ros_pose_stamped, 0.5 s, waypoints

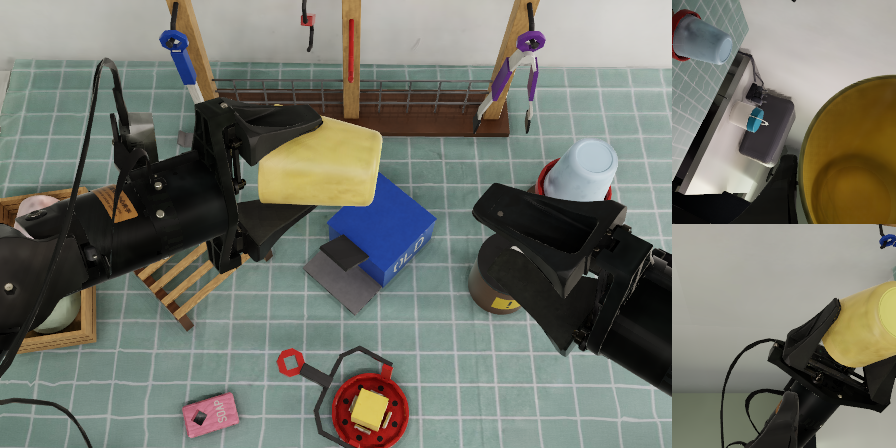R 167 -98 465, 61 76 -22, -4 -25 -97, 82. L 260 40 401, 54 -79 -28, 38 -6 92, 72. Camera -4 -1 862, 41 2 -91, 2 -100 -2
right_pose: {position: {x: 0.1667, y: -0.0977, z: 0.4654}, orientation: {x: -0.752, y: 0.215, z: -0.245, w: 0.573}}
right_gripper: {position: 0.0816}
left_pose: {position: {x: 0.2603, y: 0.0404, z: 0.4007}, orientation: {x: 0.723, y: 0.342, z: 0.094, w: 0.593}}
left_gripper: {position: 0.0716}

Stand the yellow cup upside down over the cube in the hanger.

right_pose: {position: {x: 0.1696, y: -0.0919, z: 0.4643}, orientation: {x: -0.754, y: 0.211, z: -0.245, w: 0.572}}
right_gripper: {position: 0.0819}
left_pose: {position: {x: 0.2204, y: 0.0020, z: 0.4339}, orientation: {x: 0.666, y: 0.358, z: -0.022, w: 0.654}}
left_gripper: {position: 0.0593}
